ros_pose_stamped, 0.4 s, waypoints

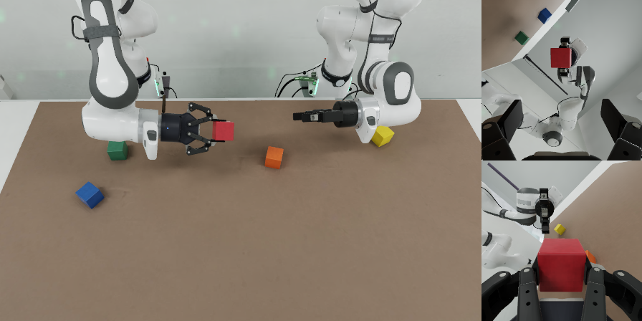R 474 -61 210, -8 97 -21, 73 -8 -68, 51. L 440 149 221, 8 -100 1, 71 7 71, 88. Camera 1065 -45 893, -58 4 -81, 4 100 2
right_pose: {position: {x: 0.4743, y: -0.0613, z: 0.2095}, orientation: {x: -0.703, y: -0.334, z: -0.219, w: 0.589}}
right_gripper: {position: 0.0505}
left_pose: {position: {x: 0.4395, y: 0.1489, z: 0.2212}, orientation: {x: 0.637, y: 0.296, z: -0.246, w: 0.668}}
left_gripper: {position: 0.0876}

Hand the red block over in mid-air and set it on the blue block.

right_pose: {position: {x: 0.4829, y: -0.1377, z: 0.2028}, orientation: {x: -0.778, y: -0.366, z: -0.177, w: 0.479}}
right_gripper: {position: 0.0109}
left_pose: {position: {x: 0.4392, y: 0.1555, z: 0.2157}, orientation: {x: 0.644, y: 0.301, z: -0.247, w: 0.658}}
left_gripper: {position: 0.0874}
